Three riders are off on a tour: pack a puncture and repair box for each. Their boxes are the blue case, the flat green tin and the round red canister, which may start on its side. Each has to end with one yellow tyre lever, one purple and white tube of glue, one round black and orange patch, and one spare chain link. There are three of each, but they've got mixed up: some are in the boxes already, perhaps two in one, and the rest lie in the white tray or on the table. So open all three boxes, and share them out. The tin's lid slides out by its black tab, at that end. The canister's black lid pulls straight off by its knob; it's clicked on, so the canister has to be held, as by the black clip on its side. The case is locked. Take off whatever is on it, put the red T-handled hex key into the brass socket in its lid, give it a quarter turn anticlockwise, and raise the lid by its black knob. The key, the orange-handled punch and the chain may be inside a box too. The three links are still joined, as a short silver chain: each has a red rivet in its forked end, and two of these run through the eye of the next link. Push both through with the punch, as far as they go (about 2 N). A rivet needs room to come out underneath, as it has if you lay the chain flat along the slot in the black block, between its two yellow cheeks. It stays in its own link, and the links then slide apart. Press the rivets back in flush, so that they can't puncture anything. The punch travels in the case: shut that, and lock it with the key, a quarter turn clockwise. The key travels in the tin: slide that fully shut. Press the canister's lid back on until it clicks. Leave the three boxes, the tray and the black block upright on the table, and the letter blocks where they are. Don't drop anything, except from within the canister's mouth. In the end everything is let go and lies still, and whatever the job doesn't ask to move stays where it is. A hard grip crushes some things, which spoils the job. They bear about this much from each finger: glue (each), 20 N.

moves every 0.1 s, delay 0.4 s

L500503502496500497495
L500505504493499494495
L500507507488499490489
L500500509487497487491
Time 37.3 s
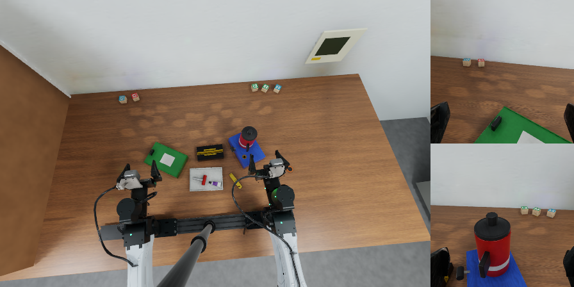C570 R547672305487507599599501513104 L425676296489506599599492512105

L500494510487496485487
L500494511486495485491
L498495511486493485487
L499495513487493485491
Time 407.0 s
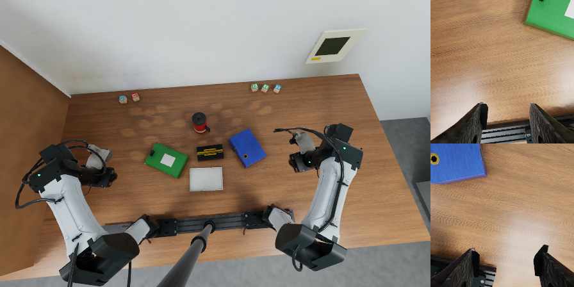C570 R578673296494598520596500529057 L398673281502598520599500489043

L502501499
hold
hold
hold
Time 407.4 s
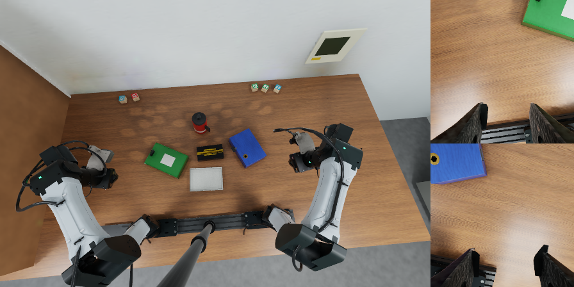C570 R578673296494598520596500529057 L400672280503598521599500488043

hold
hold
hold
hold
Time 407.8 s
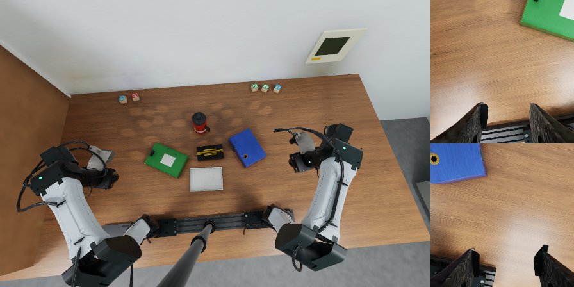C570 R578673296494598520596500529057 L400672280503598522599499487043

hold
hold
hold
hold
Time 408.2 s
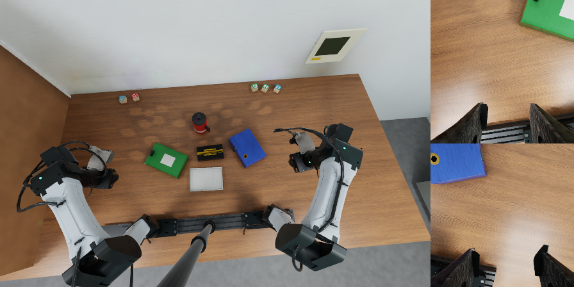C570 R578673296494598520596500529057 L400672280503598522599499488043

hold
hold
hold
hold
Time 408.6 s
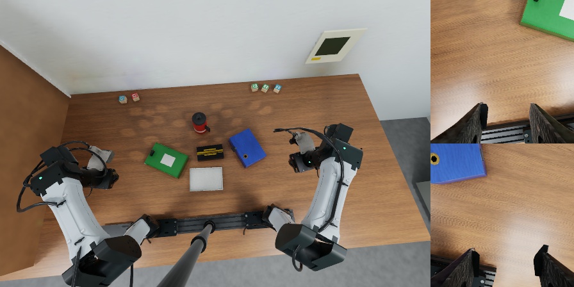C570 R578673296494598520596500529057 L400672280503598522599499488043

done
